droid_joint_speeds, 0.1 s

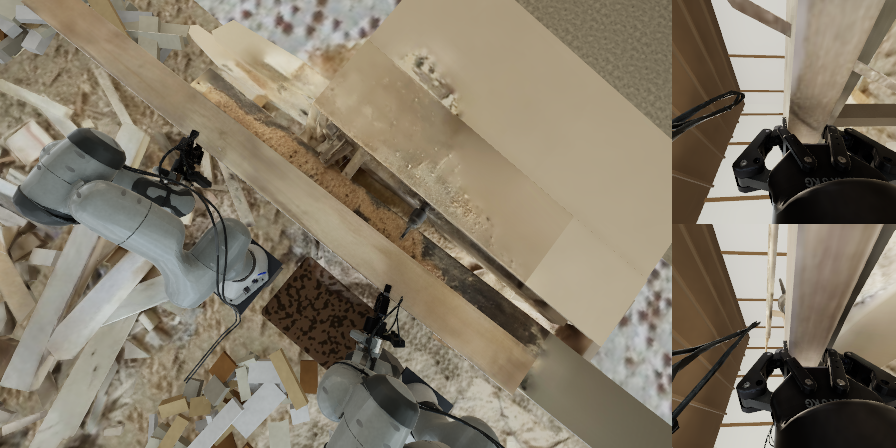R joints 91 43 0 -152 -108 87 105, 248 -59 27, 94 34 -3, -3 -1 -100, 53. L joints 91 44 -1 -135 -110 93 90, 246 848 27, 94 35 -4, -4 -2 -100, 53. Camera 196 127 1094, 11 9 -99, 63 -78 0

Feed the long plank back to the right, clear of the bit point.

[0.00, -0.01, 0.00, -0.04, 0.01, -0.01, 0.03, 0.85, 0.00, -0.02, 0.00, -0.05, 0.01, -0.02, 0.03, 0.86]
